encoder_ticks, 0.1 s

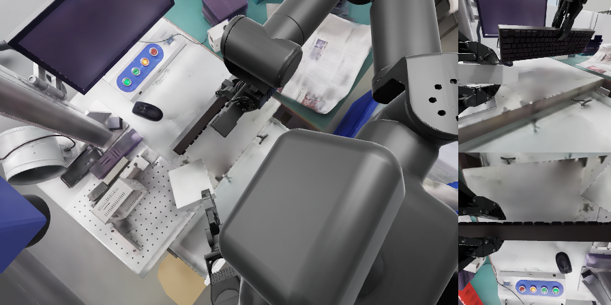R joints -87 -57 89 -146 -92 89 -33, 336 -190 172, 41 0 -91, 91 -1 41, 32. L joints 142 125 40 -146 -55 82 20, 195 73 104, 76 -50 -42, -36 21 -91, 35. Camera 152 18 839, 10 -13 -99, -79 -62 0
1062,1394,3064,386,999,3061,1667,32,3661,3475,2504,392,1422,2986,2277,35

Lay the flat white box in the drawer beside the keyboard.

1062,1394,3064,386,999,3061,1667,16,3621,3448,2450,408,1354,2904,2240,20
